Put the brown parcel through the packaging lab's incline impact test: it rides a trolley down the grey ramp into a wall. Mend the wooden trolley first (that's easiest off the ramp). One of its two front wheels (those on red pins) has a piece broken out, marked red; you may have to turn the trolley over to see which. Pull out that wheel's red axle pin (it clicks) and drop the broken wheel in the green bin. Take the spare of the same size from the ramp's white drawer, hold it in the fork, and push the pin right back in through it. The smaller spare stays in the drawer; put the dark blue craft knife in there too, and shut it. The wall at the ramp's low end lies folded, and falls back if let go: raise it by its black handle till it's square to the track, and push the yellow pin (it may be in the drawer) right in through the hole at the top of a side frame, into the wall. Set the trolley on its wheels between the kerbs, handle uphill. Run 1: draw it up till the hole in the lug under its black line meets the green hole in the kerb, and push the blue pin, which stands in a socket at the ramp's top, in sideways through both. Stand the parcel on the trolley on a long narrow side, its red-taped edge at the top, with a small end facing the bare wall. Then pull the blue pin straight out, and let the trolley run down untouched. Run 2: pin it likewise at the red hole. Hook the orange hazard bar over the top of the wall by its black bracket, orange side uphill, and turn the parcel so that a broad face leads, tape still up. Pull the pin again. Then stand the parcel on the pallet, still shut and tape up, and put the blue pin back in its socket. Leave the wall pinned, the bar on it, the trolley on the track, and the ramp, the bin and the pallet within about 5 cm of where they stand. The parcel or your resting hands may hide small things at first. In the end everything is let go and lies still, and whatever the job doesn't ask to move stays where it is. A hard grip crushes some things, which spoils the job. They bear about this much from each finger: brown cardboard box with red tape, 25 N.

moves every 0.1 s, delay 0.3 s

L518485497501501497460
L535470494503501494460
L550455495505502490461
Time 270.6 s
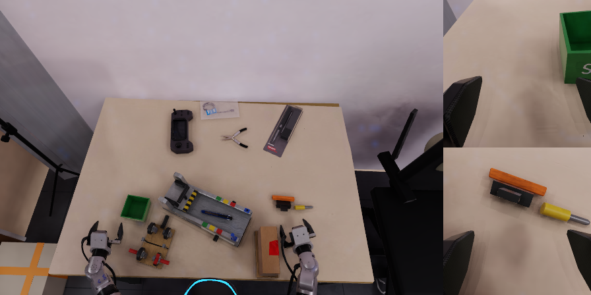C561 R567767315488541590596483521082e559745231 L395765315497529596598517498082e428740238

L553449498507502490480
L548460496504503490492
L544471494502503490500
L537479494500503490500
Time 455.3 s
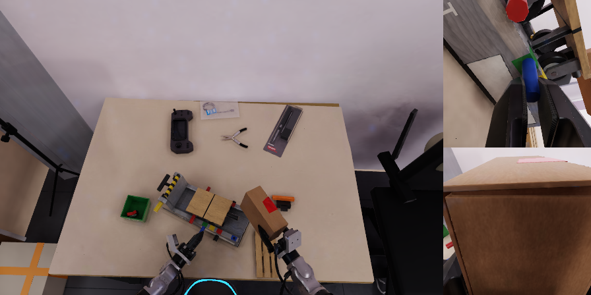C561 R535727307447509584583524550056e575697236 L485760306561510579533407486012e429742235

R478479517498481494500
R479480516498481493500
R479484516499482493500
R478488516500484494500
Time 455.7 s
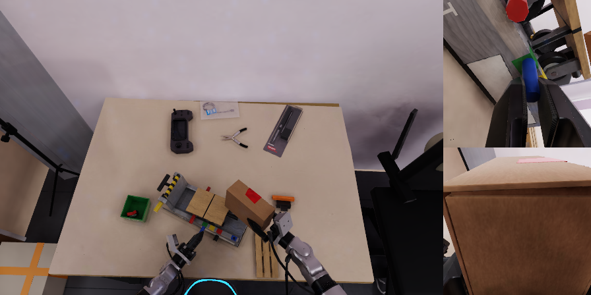C561 R525721312426513566567522570056e575702242 L485760306561510579533407486012e429742235

R475499516502488495500
R472505515504492495500
R481503511504496497500
R481505509506499498500
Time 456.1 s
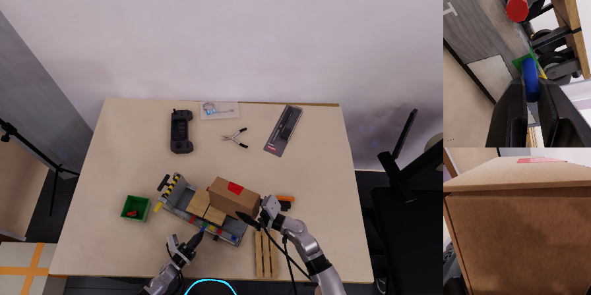C561 R515716316413519546549520585056e572707254 L485760306561510579533407486012e429742235

R478507510509501499500
R471508509510501500500e486520513
R481501507509501500500e490514509
R486497507508501501500
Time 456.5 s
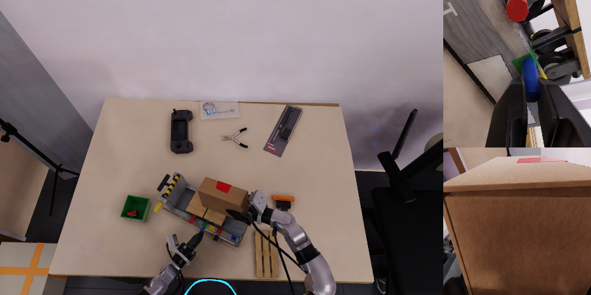C561 R507722320412523541545516588056e567711261 L485760306561510579533407486012e429742235

R488495508508502501500
R484498506508501502500
R488499507507502501500
R490496506506501501500
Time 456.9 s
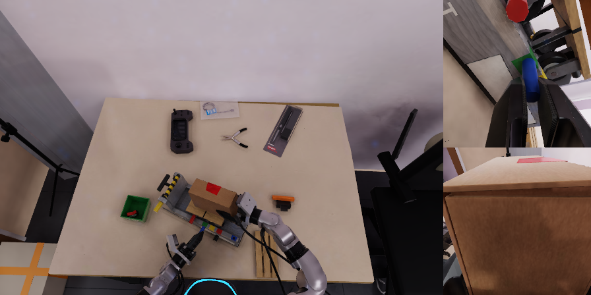C561 R500728321412522542545510589056e564716264 L485760306561510579533407486012e429742235

R493494506505501501500
R494494506505501501500
R494493506505501501500
R493493506505501502500
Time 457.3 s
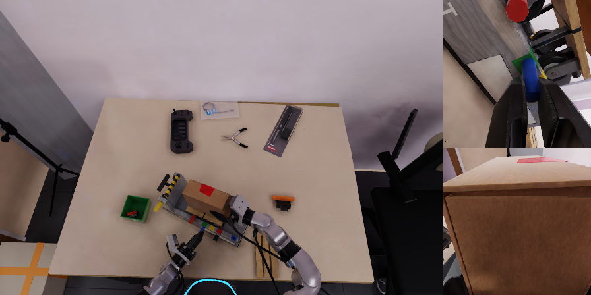C561 R495731321412521543545507589056e561719266 L485760306561510579533407486012e429742235

R494494506505502502500
R496491505505501502500
R499490505504501501500
R499488504503501502500
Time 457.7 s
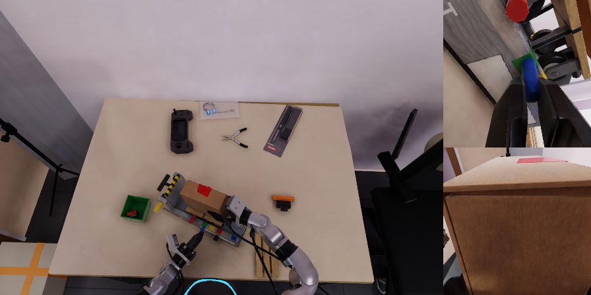C561 R493733322412520544545505589056e560721266 L485760306561510579533407486012e429742235

R499488505503501502500
R499487504503501502500
R499488504503500502500
R500489503503500502500
